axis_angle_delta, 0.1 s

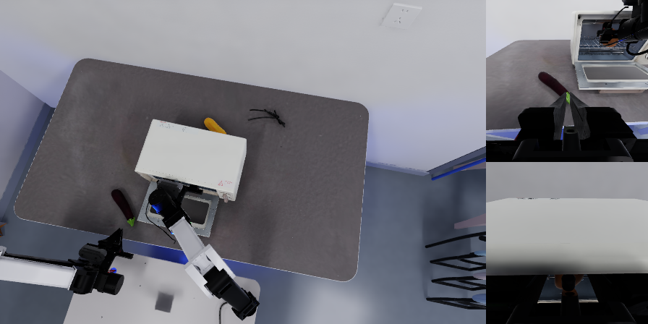R 420 14 129, 94 -3 -34, -3 -100 0, 60. L 153 206 91, 90 -2 -43, -2 -100 0, 7. Camera 180 -252 1177, 29 6 -96, 20 -98 0

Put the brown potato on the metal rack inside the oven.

right position: 0.1 0.2 -0.4; rotation: 0.27 0.47 0.84 1.1; gripper: 8.4
left position: 0.0 0.0 0.0; rotation: 0.99 0.05 -0.14 0.1; gripper: 0.7
